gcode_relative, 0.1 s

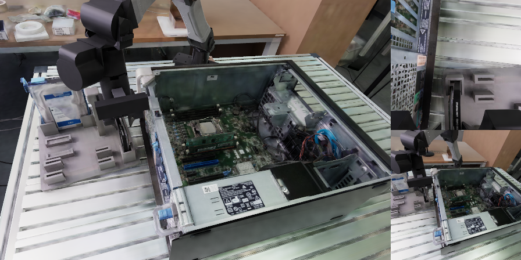R 441 -75 76, 18 22 -96, 65 -76 -4, 30. Camera 799 167 512, -68 -12 -72, -29 95 12

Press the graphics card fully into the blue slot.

G91 G1 X-0.8 Y0.4 Z-3.5 A0.4 B0.0 C0.1 S29.5
